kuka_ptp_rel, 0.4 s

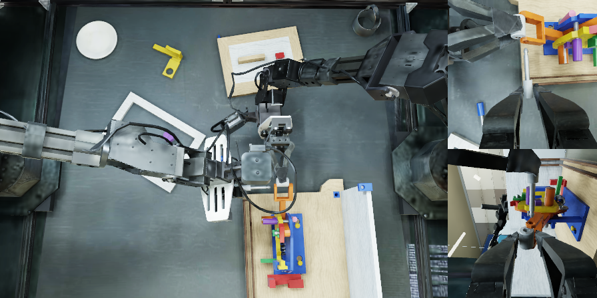R joints -28 40 14 68 108 -57, -27 -108 113, -100 -1 4, -4 0 -100, 17. L joints -4 13 15 -5 29 -6, -45 -32 113, -9 -54 -83, -99 -4 13, 10. Camera -122 3 857, 20 0 -98, 1 -100 0

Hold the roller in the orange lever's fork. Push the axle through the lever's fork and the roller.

R: PTP_REL {A1 0.79, A2 0.08, A3 0.77, A4 0.45, A5 -0.73, A6 -0.68}
R: GRIP(11.7)
L: GRIP(3.4)
